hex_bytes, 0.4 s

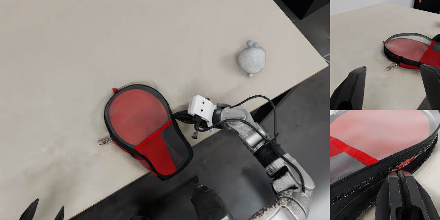R 33 809 274, -88 43 21, 24 1 97, 0. L -231 660 32, 27 21 94, 96 -1 -28, 50. Camera 844, 0 94 34, 100 0 0

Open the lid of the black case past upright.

ACC6387C29B096A764FFF800800800800800800627
